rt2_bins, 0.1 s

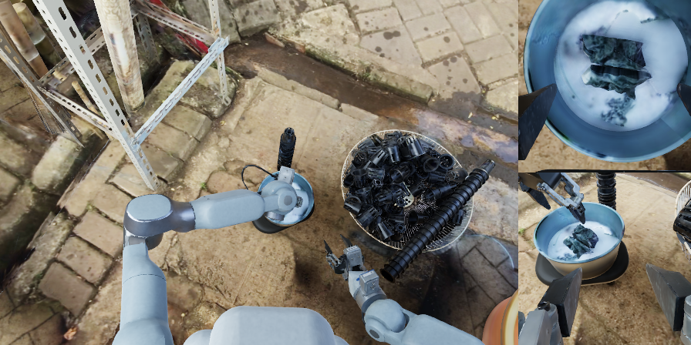R 375 -203 299, 80 31 -51, 37 -93 0, 54. L 540 -48 208, 35 -8 -93, -24 -97 -1, 92. Camera 68 22 1519, 39 1 -92, 4 -100 1

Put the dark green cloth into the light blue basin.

0 128 128 128 128 128 128 117 123 129 142 128 128 128 23
